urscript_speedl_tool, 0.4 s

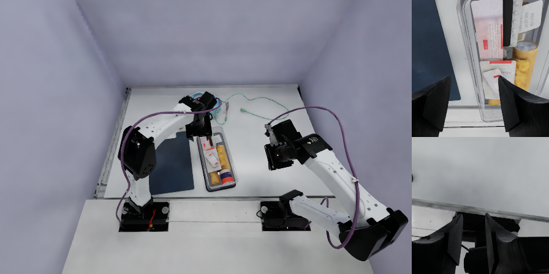R 280 694 269, -6 96 29, 98 0 22, 29. L -31 720 421, 1 97 25, 99 -4 10, 61. Camera 846, 0 86 51, 100 0 0

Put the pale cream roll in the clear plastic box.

speedl(in_tool([0.000, 0.000, 0.000, 0.00, 0.00, 0.00]), a=5) # right
rq_move(181) # right
speedl(in_tool([0.083, -0.071, 0.028, -0.02, 0.06, 0.19]), a=5) # left
rq_move(97) # left
